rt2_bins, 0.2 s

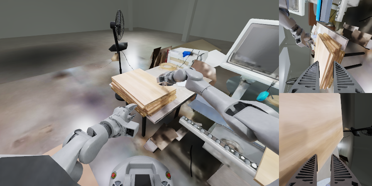R 588 -148 199, 79 23 -57, 55 16 82, 44. L 224 49 222, 83 -40 -39, -36 16 -92, 45. Base. Camera -224 26 665, 81 -1 -59, 0 -100 1

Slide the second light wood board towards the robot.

0 136 130 124 128 128 128 157 125 119 128 127 127 126 158 128 128 128
